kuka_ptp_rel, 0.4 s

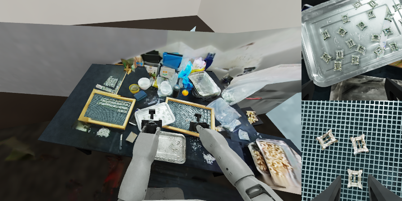R joints -6 -22 21 68 -50 -36 -23, 573 -285 21, 46 -2 -89, -18 -98 -8, 34. L joints -3 -4 -17 -89 14 50 -23, 547 45 137, 56 -3 -83, -4 -100 0, 89. Torso joints -100. Base. Camera 160 62 943, 59 -1 -81, -1 -100 1

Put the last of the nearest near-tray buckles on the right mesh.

R: PTP_REL {A1 0.91, A2 -0.44, A3 -1.43, A4 4.54, A5 -1.02, A6 -2.44, A7 -2.59}
R: GRIP(35.1)
